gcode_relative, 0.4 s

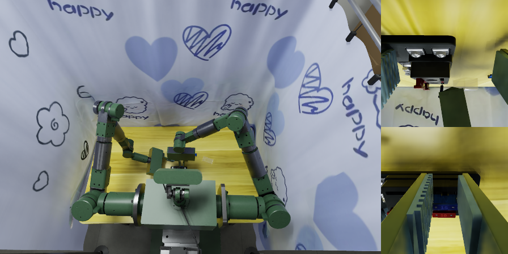R 288 24 42, -17 1 -99, -1 -100 -1, 18. L 280 86 22, 0 -80 -60, 100 0 0, 66. Camera -158 -47 1252, 50 2 -86, 3 -100 -1

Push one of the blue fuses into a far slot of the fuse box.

T1 G91 G1 X0.1 Y0.0 Z-4.2 A0.0 B0.0 C0.0 S3.8
T2 G91 G1 X0.0 Y0.0 Z0.0 A0.0 B0.0 C0.0 S66.5
